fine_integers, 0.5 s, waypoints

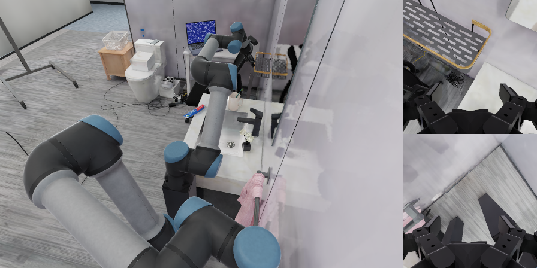R 324 -245 878, -1 0 -100, -64 -77 1, 85. L 264 1119 832, 41 25 -88, 50 -86 -1, 85. Camera 269 -397 1557, -16 70 -69, 97 23 0
32448,-24531,87835,29480,-10630,-185,8494,26447,111904,83187,-28152,-7543,-7085,8496

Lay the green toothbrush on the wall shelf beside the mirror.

32441,-24528,87823,29480,-10630,-190,8494,22492,101668,74573,-30646,-7721,-1719,8497
